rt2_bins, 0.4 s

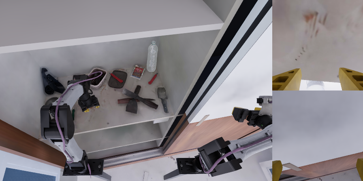R 191 -480 310, 84 1 -54, -2 -100 -4, 94. L 322 296 84, 1 -6 -100, 39 -92 6, 48. Camera -109 35 906, 57 -2 -82, -1 -100 1

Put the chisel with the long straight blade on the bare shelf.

0 128 128 128 128 128 128 0 133 83 130 123 124 150 105
